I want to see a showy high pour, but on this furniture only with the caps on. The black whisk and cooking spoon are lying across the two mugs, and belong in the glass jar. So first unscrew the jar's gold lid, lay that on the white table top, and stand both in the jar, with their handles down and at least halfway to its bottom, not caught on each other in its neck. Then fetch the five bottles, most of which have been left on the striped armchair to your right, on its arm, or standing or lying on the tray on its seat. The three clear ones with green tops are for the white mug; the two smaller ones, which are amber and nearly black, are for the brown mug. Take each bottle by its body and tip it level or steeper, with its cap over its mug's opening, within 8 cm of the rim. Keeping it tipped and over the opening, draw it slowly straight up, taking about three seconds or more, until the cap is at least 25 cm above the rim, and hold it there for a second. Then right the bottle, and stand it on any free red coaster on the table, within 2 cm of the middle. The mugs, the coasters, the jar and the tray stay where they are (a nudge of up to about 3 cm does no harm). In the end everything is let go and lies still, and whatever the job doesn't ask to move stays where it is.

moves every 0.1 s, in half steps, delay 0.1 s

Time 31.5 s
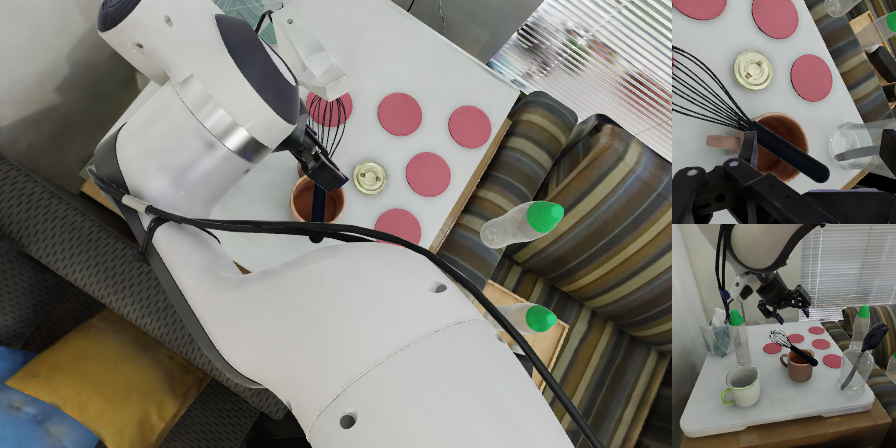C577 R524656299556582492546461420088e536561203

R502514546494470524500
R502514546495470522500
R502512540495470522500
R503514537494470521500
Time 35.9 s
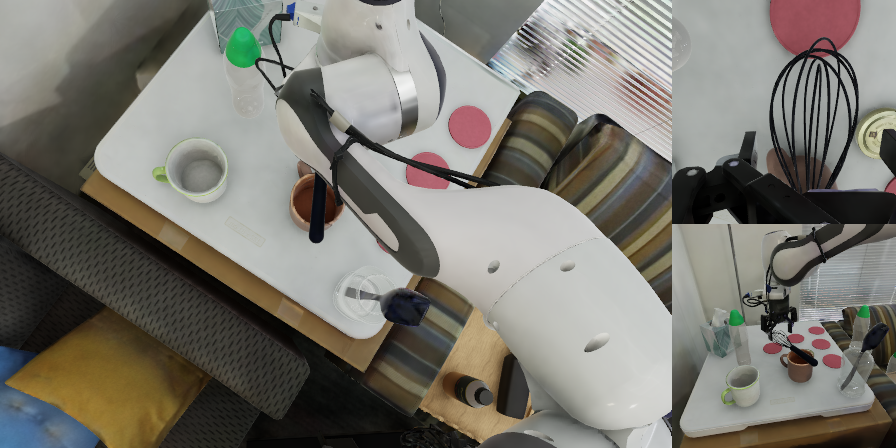C577 R526685322499600498600500492088e561584215

R498516501
R503518503
R500516503
R500514503
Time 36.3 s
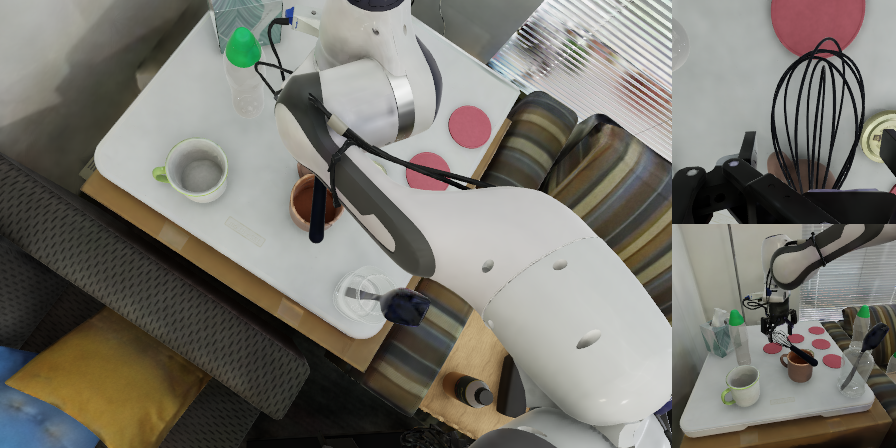C577 R526687322499600498600500492088e561585215

R500510503502500499460e507516502
R501506504502500499460e510516502
R501504502500500500460
R502502499498500501460
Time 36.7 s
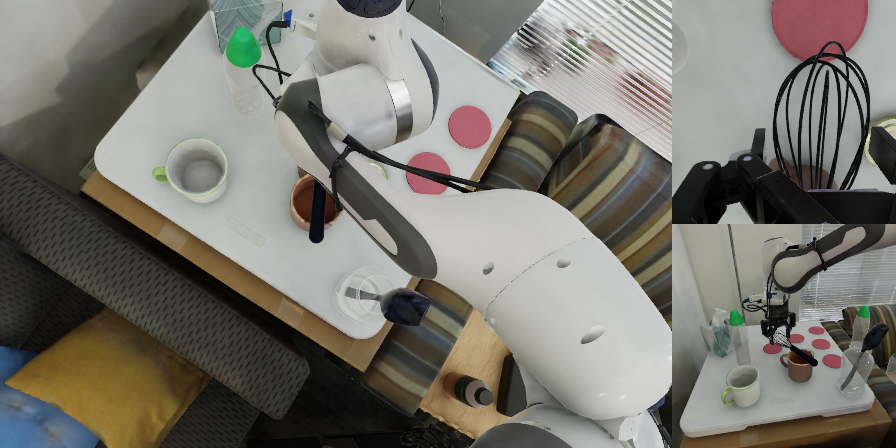C577 R526689323500600499600500492071e562587216

R497500500500500500460
R497502500500500500460
R499502498500500500460
R499502498500500500460
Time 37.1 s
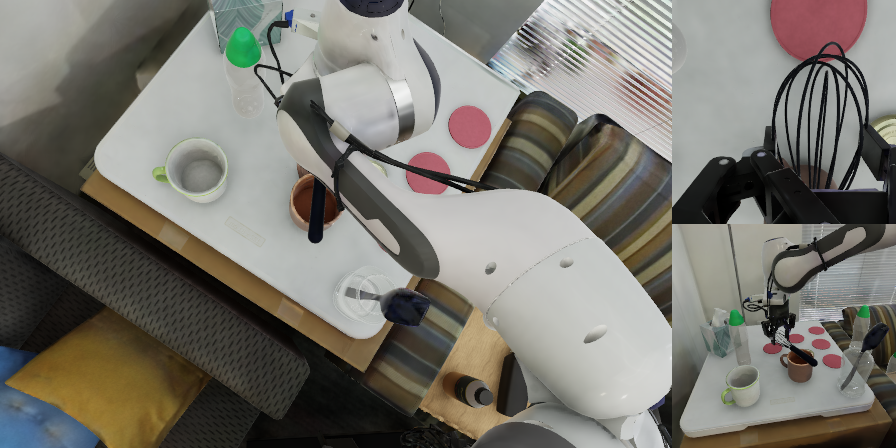C577 R526689323500600498600500492062e562587216

hold
hold
R500490500
R500478500
R502442499502506493490
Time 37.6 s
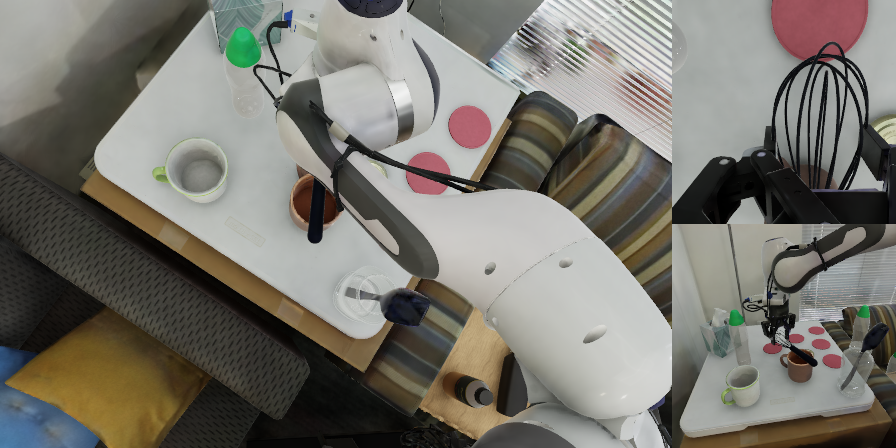C577 R526688323500600499600500492062e562586215

R505414493504512489490
R504392481509518479490
R507392471511522475490
R507404462511524473490
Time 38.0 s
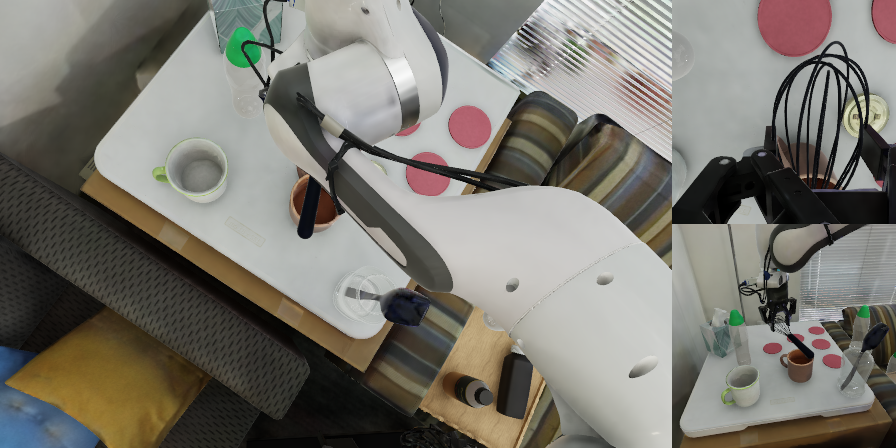C577 R526671321510599503598491481062e561573212

R508412459511526473490
R511424457511526473490
R511428454511526473490
R511432454511526473490
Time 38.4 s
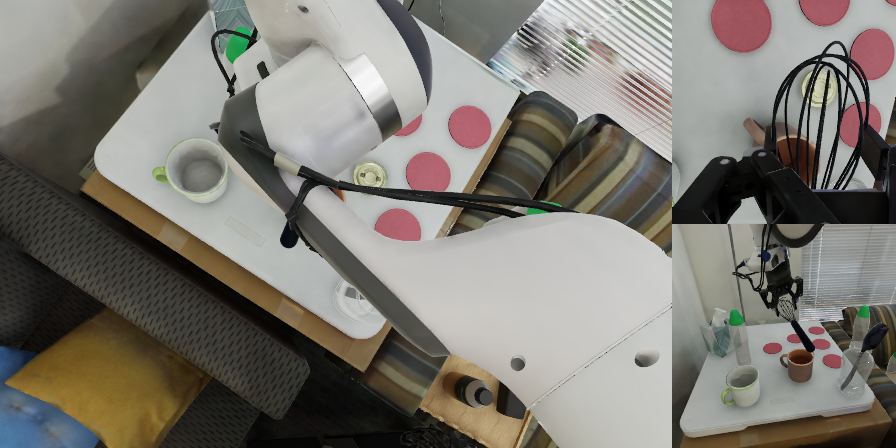C577 R528653313529595507589475461061e557557205

R510436453511526473490
R507442450510526471490
R510444450510526471490
R508446451511526473490
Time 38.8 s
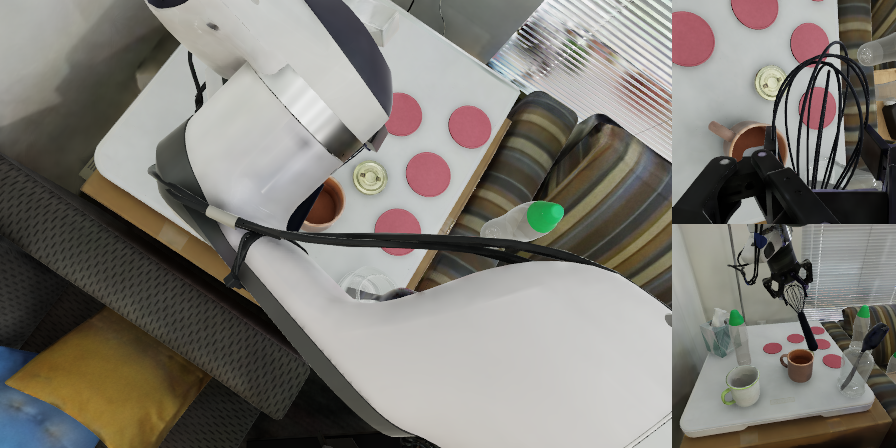C577 R529640303549587506573463443061e552548198

R508448451511526473490
R508452451512524471490
R507456452512524471490
R506460451514524473490
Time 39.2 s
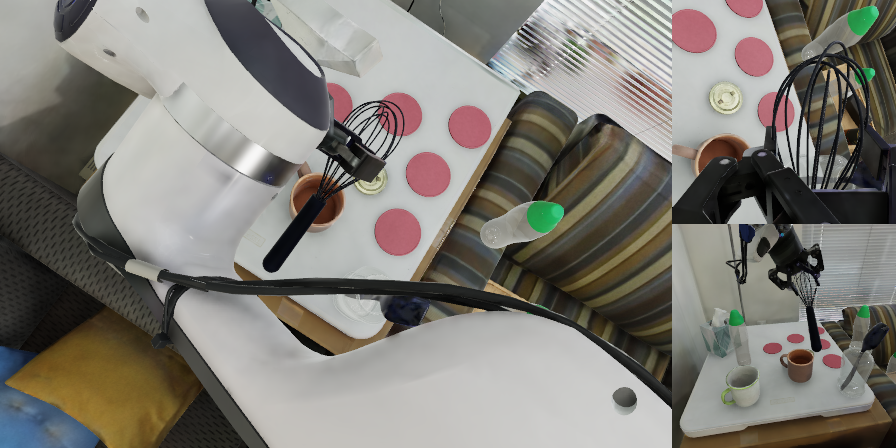C577 R531630292566575502552455427061e546544194

R510460450514524473490
R510464450515522471490
R510466447515522471490
R510468447516522473490
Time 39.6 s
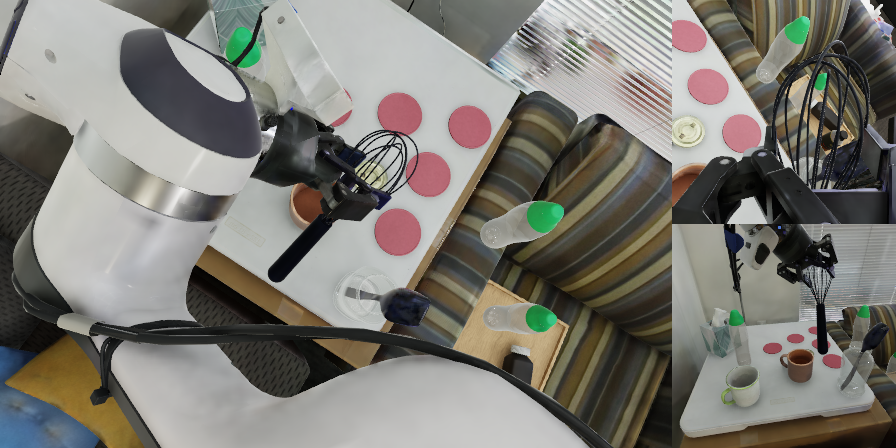C577 R532623281579561496529456415061e541543191

R515466446516522473490
R515466446518520472490
R513466444518520472490
R513468444518520472490
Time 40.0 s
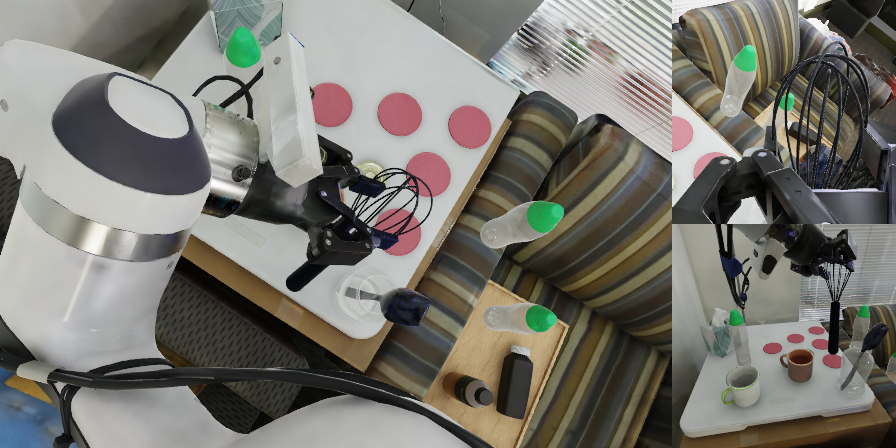C577 R535617270589545489507464407061e537542189

R516468445518520472490
R513472447518520472490
R511474448516522473490
R511480451518522475490
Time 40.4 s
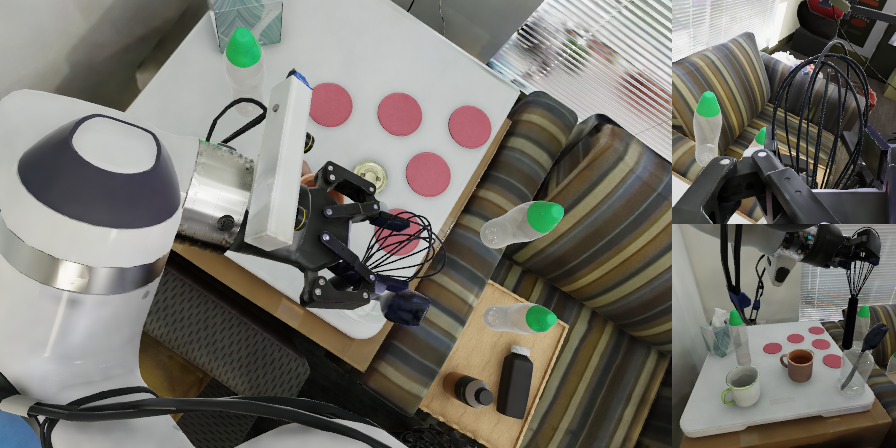C577 R538611259594528480486478404061e534542188

R511486457518522475490e480510501
R505494475510512484490
R501496476508512485490
R502494475511516483490
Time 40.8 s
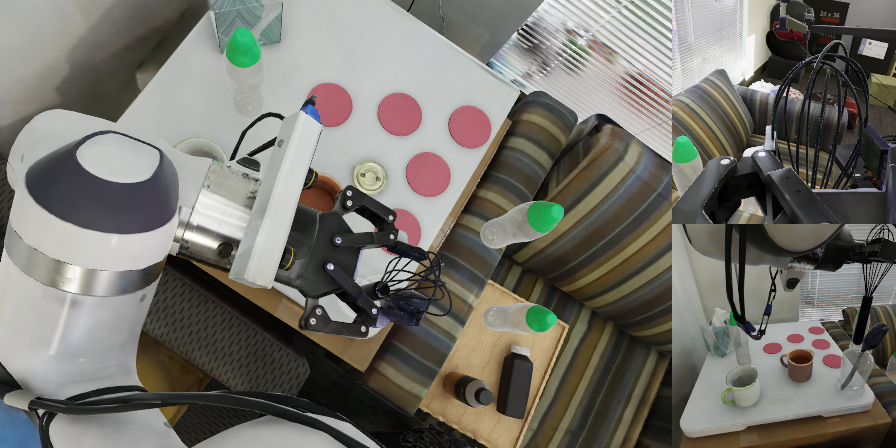C577 R540609251594516471472491404061e531544188

R506496476510516484490
R501504486508514485490
R497502484510514484490
R498506486508516485490
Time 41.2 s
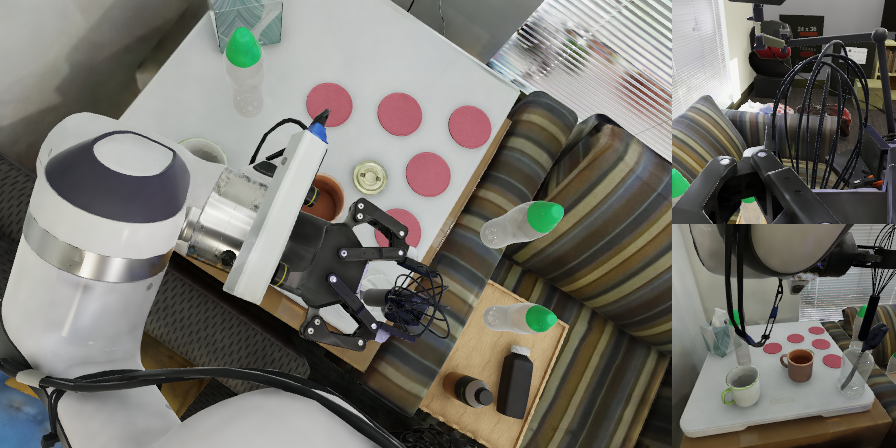C577 R542609247592507462462502408061e530547190

R499506493507510489490
R498504494506510492490
R496506495506510492490
R496512495507512489490
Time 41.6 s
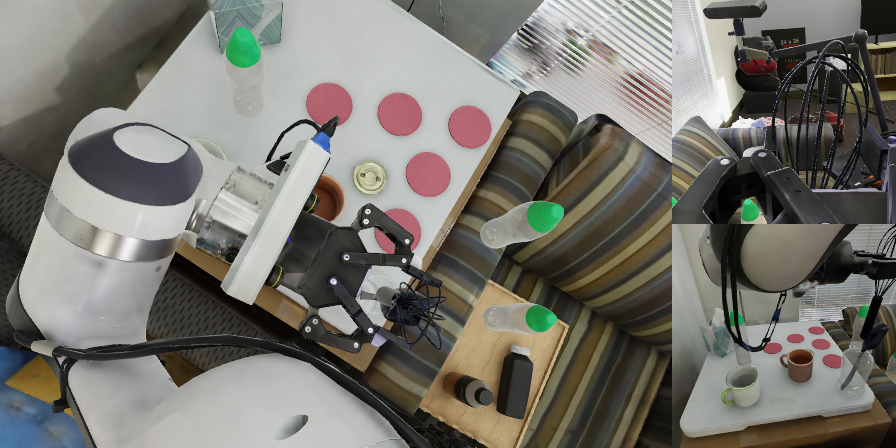C577 R542611245589502455455511411061e528551193

R497508500502508493490
R494500500
R494494500
R497496497
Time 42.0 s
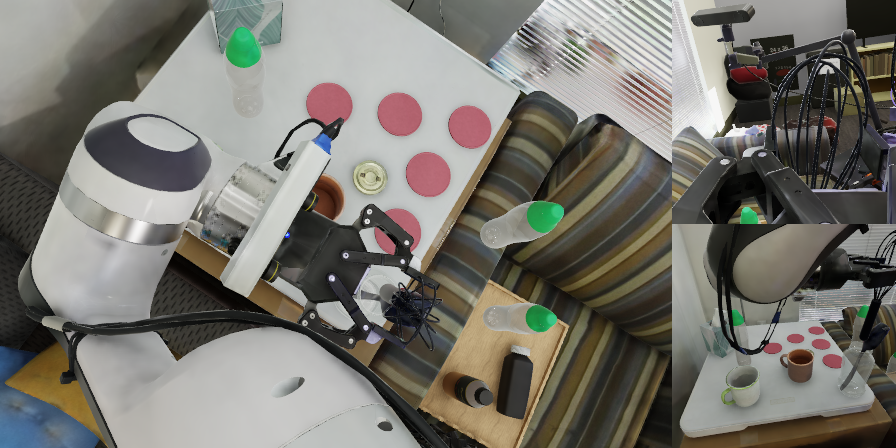C577 R542612245588500452452514413061e527554195

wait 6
R498506501501498502490
R496514501502498506490
R495532504501498507490
R500542506
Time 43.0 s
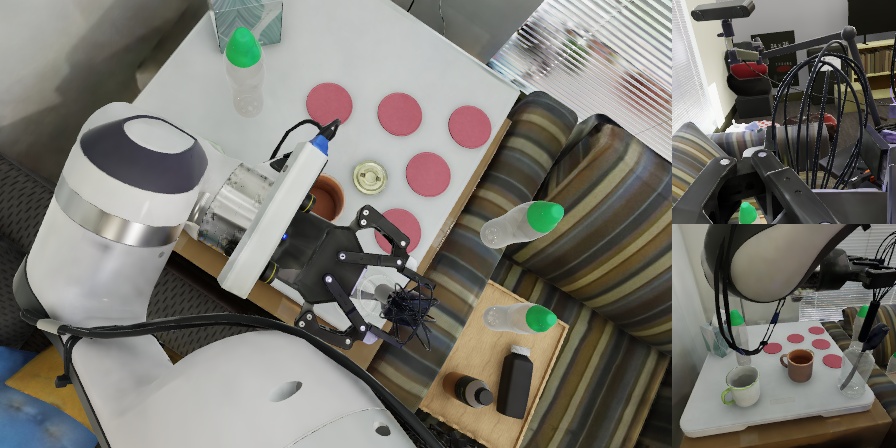C577 R541614245588502452452513413061e527554195

R503554510
R503556510
R502552512
R503548510
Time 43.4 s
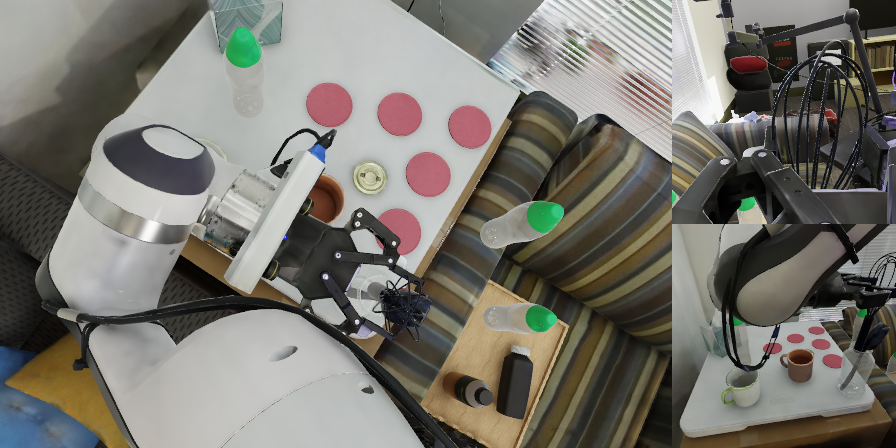C577 R542624246588503453453512413061e526559198

R503552510
R503554510
R502554509
R501552507
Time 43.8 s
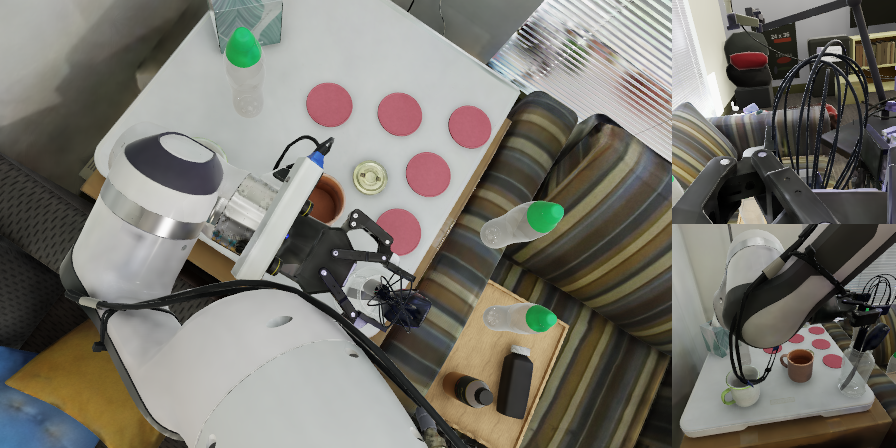C577 R542634248588503453453512413061e525565201

R501552504
R501552504
R500548503
R500540503
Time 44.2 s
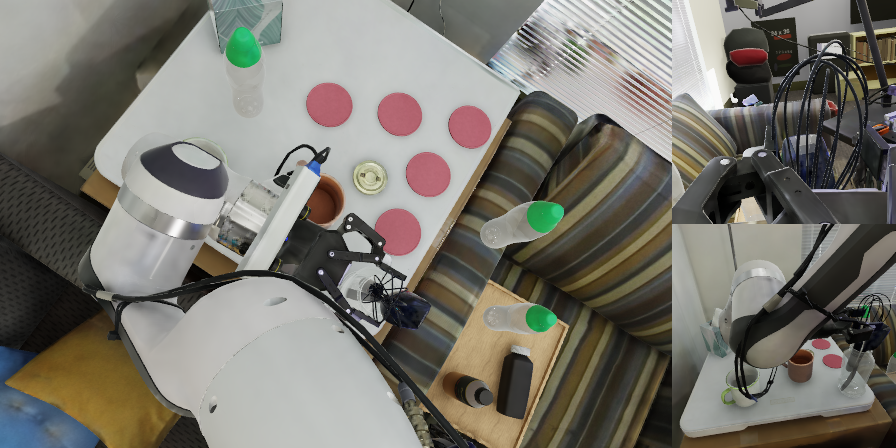C577 R543644249588503453453512413061e524571203

R500532503
R500520503
R500518500
R500516500
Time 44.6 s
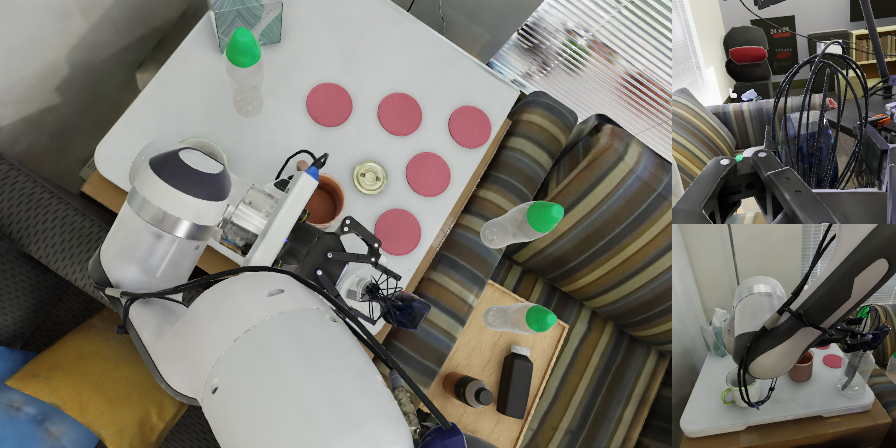C577 R543649249588503452452512413061e524575204

R500520500
R500520503
R500516503
R498514501
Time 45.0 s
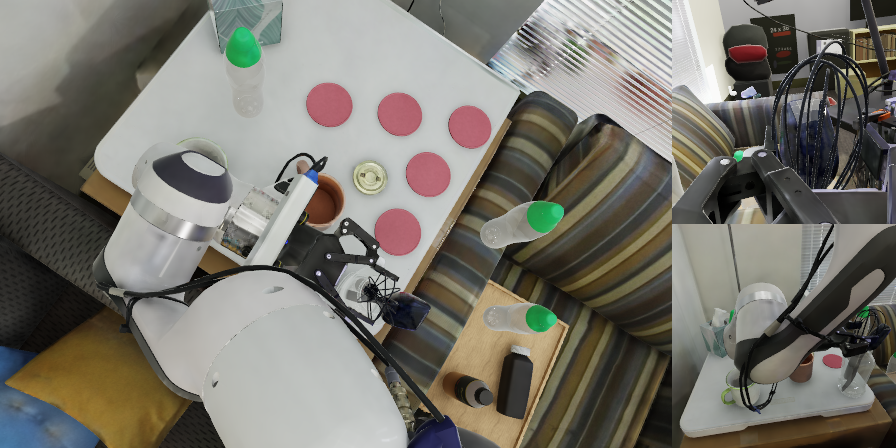C577 R543653249588503452452512413061e524577205

R498514501
R498512501
R500506500
R500502500
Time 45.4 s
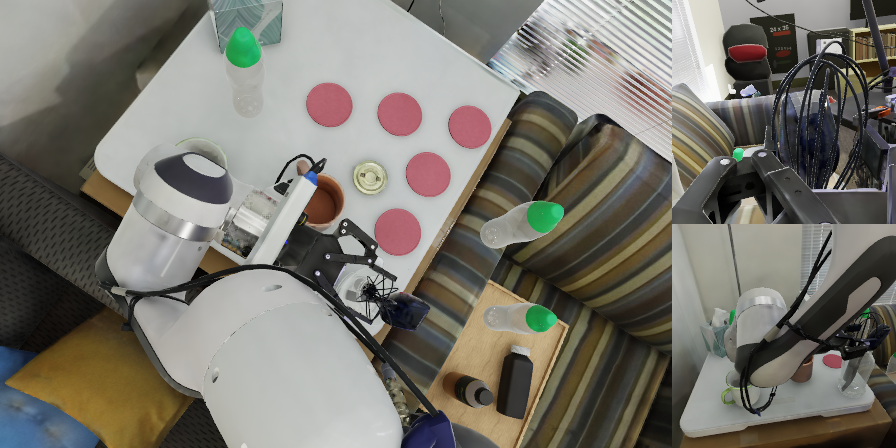C577 R543654249588503452452512413061e524579205

hold
hold
R498502501501500502527
R497502503501500502527
R498502501501500502527
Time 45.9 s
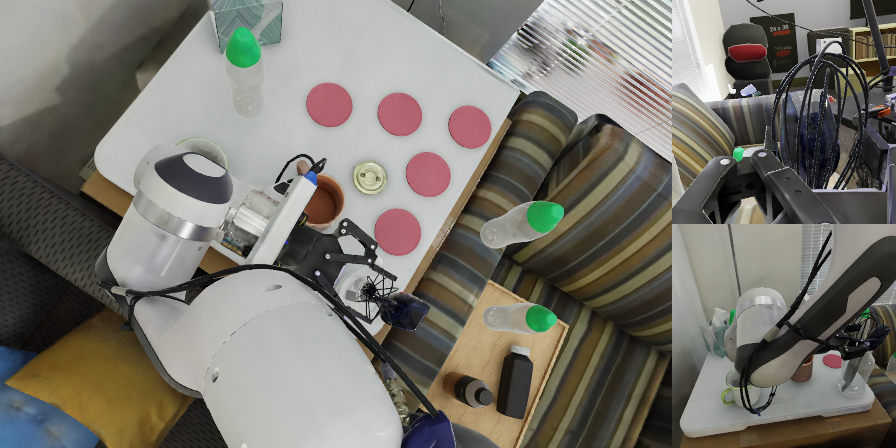C577 R543655249588503452452512413064e524579205

R500500500500500500520
R500502500500500500512
hold
hold
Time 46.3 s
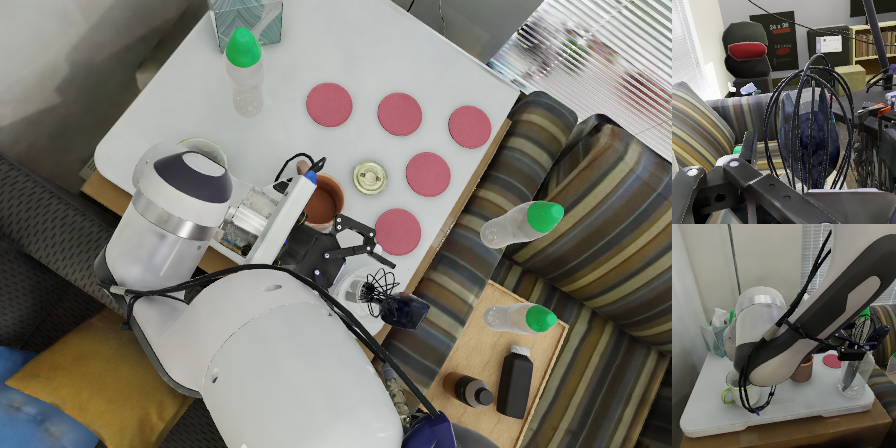C577 R543655249588504452452512413088e523579205

hold
R493494504
R484486509
R463470518
R451460526
R447460534498492501500
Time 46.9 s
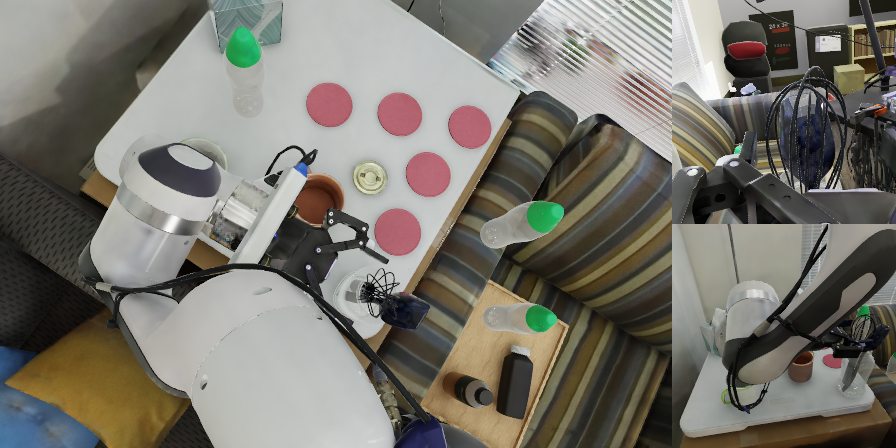C577 R538651251588504452452513413088e521580205

R451466538497484503500
R454478544498474504500
R453484547500470506500
R457496552499468508500
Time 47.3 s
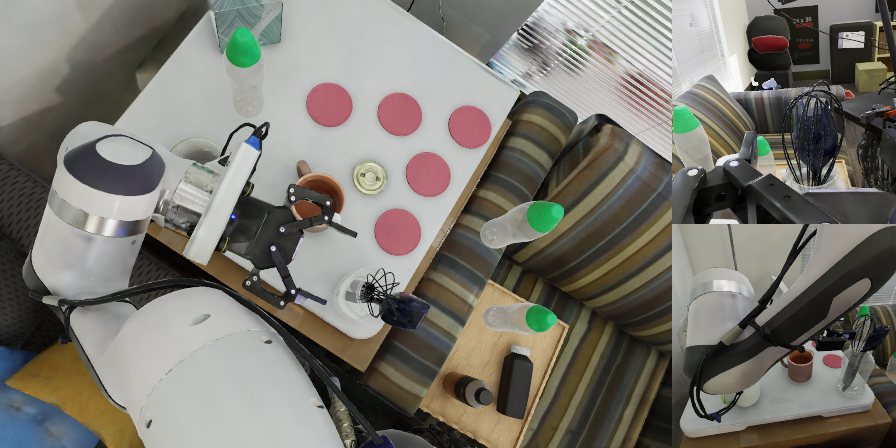C577 R527645259593507464464511407088e516583202

R461500553499468508500
R464506557499468508500
R464510557499466508500
R463512555498466510500
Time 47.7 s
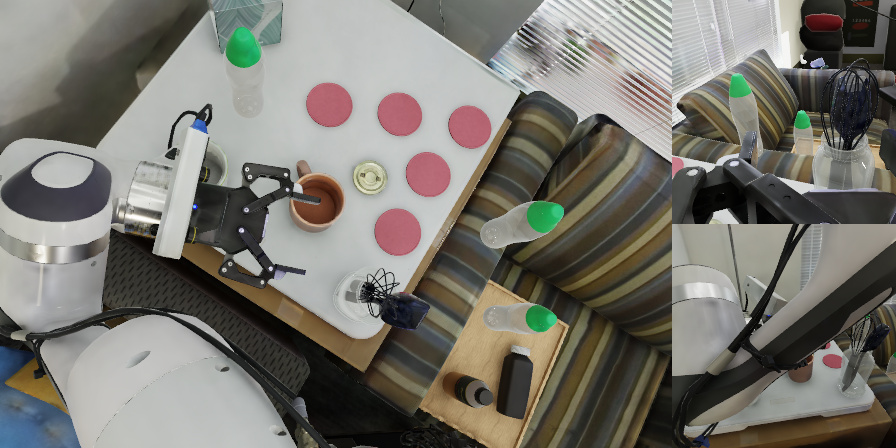C577 R519646270598513486485509402088e512582199

R464510554498466510500
R466512555498466507500
R466514555498466507500
R464516554497466505500
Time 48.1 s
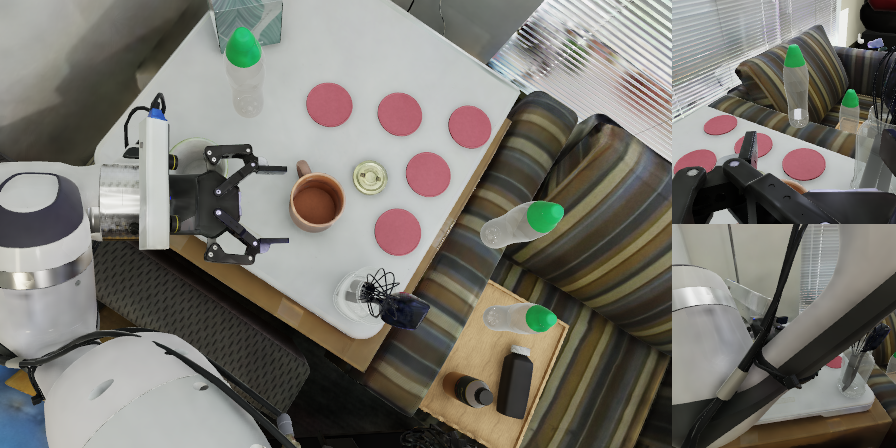C577 R511649281597520510509508401088e511578197

R461514553497466505500
R463514555495466504500
R464516554494466502500
R464516554494466502500
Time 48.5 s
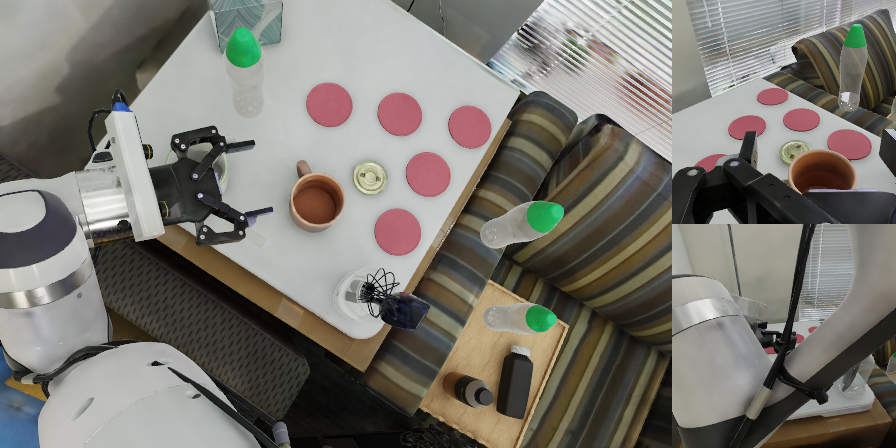C577 R502653292591524533532506405088e511576196

R464516554494466502500
R466516555494466502500
R466516555494466502500
R467516557494466502500e504490499
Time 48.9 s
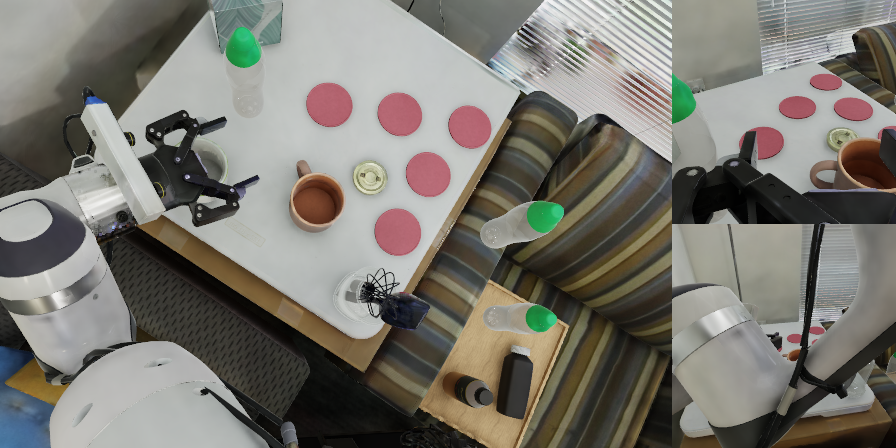C577 R494657303580528552554503416088e512574197

R464516557494466502500e506492500
R467516557494466502500
R471516553494468502500
R487510537496478501500
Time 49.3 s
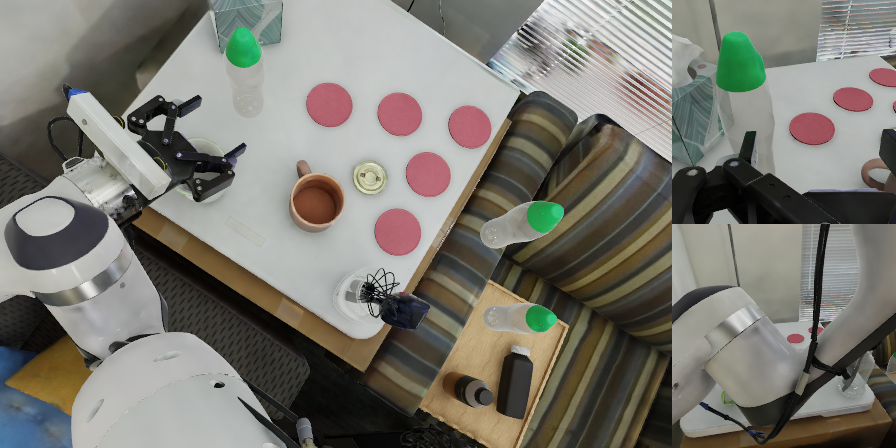C577 R487661315565532568572501431088e513573197

R492506531497482500500
R488506526497482500500
R489510530497480503500
R498508528498484501500
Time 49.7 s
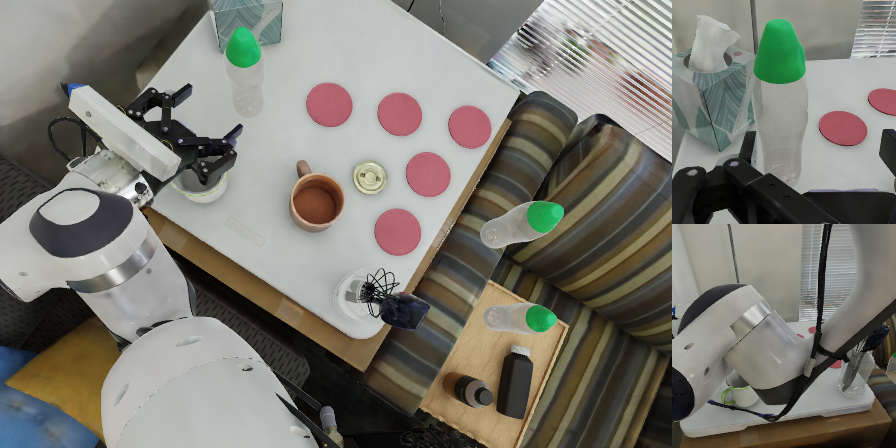C577 R484664321555535576581500441088e516573199

R497502518498490501500
R496502511499492498500
R498502513499492498500
R501504517500490500500
